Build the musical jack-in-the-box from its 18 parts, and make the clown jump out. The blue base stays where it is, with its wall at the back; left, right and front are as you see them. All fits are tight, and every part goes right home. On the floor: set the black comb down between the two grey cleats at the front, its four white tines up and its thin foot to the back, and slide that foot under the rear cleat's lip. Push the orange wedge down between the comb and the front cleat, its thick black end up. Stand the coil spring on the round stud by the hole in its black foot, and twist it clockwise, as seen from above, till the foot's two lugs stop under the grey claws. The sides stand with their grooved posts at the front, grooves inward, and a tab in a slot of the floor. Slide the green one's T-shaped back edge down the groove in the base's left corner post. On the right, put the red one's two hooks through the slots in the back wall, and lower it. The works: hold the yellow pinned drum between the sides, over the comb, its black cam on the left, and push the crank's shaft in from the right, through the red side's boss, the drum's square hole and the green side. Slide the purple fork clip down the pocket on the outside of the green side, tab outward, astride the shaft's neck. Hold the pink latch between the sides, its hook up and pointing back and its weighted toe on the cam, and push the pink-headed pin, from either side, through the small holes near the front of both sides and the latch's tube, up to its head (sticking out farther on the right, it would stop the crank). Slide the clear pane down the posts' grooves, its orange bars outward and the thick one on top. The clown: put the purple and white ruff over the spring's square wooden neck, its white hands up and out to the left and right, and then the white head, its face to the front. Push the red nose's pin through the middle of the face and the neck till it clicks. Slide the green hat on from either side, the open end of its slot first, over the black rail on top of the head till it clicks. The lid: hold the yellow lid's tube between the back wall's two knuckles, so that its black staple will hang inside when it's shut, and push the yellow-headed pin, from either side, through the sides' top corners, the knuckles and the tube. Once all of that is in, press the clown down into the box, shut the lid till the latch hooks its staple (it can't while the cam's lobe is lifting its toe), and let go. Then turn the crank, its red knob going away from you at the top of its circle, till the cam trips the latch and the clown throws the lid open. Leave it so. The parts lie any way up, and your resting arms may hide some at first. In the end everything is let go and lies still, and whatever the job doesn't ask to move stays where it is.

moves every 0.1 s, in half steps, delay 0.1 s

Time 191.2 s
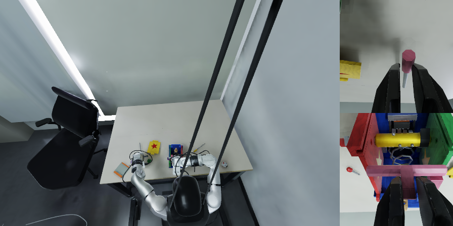C549 R507739347500588547400500500012e552685322 L437765367488585551403500477010e453702307

R501504498 L499478502
L500480503
L499486504
L498492503
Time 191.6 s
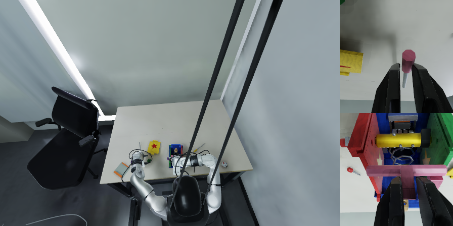C549 R507740347501589546400500500012e551684322 L437762366488585551403500477010e452700307

L498494503
L499494504
L499494504
L501494506
L501494506
L499496504
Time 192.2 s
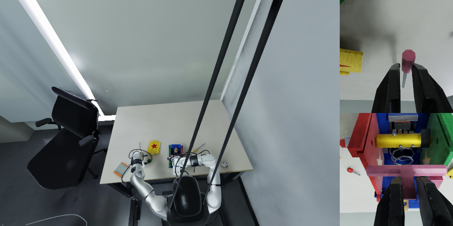C549 R507740347501589546400500500012e551684322 L436761366488585551403500477010e452700307

L500498503
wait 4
R500502500 L514486518507496493491
R500506500 L530472534517494487491
R500508500 L555450557528490476491
